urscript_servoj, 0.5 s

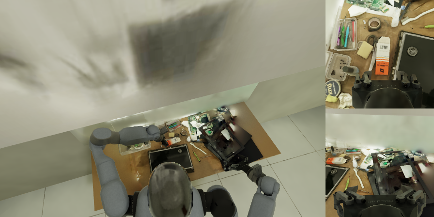R joints -108 63 84 114 16 -27 -65, 310 -454 197, 76 32 -57, 39 -92 0, 102. L joints -18 -61 87 -90 -86 40 -1, 494 -10 76, 19 -33 -93, -91 -42 -4, 62. Camera -92 13 1389, 57 0 -82, -3 -100 -2
servoj([-1.8833, 1.1067, 1.4710, 1.9814, 0.2744, -0.4678, -1.1272]) # right
rq_move(0) # right
servoj([-0.3225, -1.0654, 1.5229, -1.5736, -1.4949, 0.7012, -0.0236]) # left
rq_move(99) # left

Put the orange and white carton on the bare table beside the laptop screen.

servoj([-0.4042, -1.1943, 1.6531, -1.4895, -1.5787, 0.6351, 0.0070]) # left
